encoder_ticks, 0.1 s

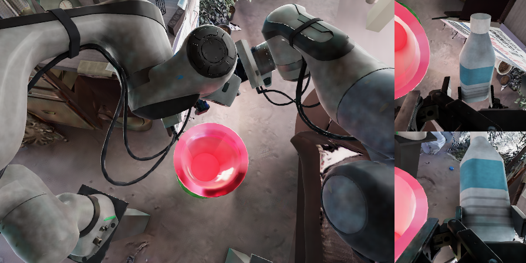R joints 10 34 13 -93 53 103 31, 509 98 415, -47 74 -48, 66 66 36, 63. L joints -22 -19 -13 -137 23 125 -1, 430 122 504, 33 26 -91, 65 64 42, 88. Camera 124 -16 1041, 34 13 -93, 35 -94 0
2162,2432,2201,989,2656,3218,2405,63,1797,1828,1899,487,2314,3466,2037,88

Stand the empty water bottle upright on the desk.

2162,2432,2201,989,2656,3218,2405,23,1823,1904,1918,475,2335,3544,2027,88
